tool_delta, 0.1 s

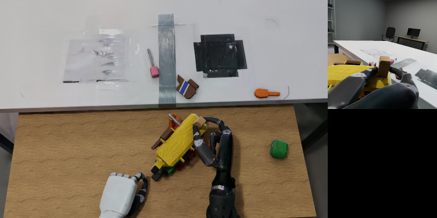R 86 821 338, -71 0 71, 70 -15 70, 20, tips 0 105 168, 1 144 186, -13 98 116, -31 103 119, -51 105 116. L -44 941 221, 75 50 43, -2 -64 77, 0, tips 37 99 170, 37 122 179, 37 94 119, 53 96 115, 70 102 112. Camera 905, 0 91 42, 100 0 0

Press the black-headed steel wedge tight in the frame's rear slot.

R499502498499500500480t500499500i500500500 L498491504498502499500i500500500m500500500l500500500
